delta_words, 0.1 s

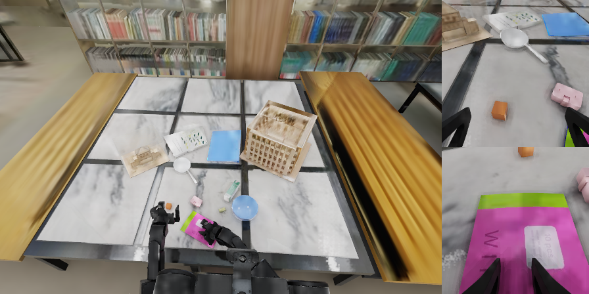R -105 1161 473, -72 55 42, 50 -1 87, 30. L -280 1049 552, 5 36 93, 100 -2 -5, 99. Camera 1182, 0 73 69, 100 0 0

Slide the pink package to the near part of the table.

R right 29 up 44 away 7 tipaway 1 ccw 1 tipleft 1 open 36
